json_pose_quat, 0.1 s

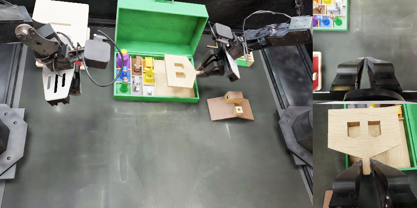R 178 -104 89, -6 66 -74, 99 -5 -12, 12. L 67 237 154, 0 -38 -93, -100 0 0, 0. Camera -260 191 700, 46 -21 -86, -10 -98 19
{"right": {"position": [0.178, -0.104, 0.089], "rotation": [0.284, -0.691, -0.628, -0.217], "gripper": 0.012}, "left": {"position": [0.067, 0.237, 0.154], "rotation": [0.135, 0.692, -0.695, 0.138], "gripper": 0.000}}

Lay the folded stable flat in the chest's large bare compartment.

{"right": {"position": [0.196, -0.111, 0.062], "rotation": [0.253, -0.684, -0.644, -0.231], "gripper": 0.000}, "left": {"rotation": [0.135, 0.692, -0.696, 0.138]}}
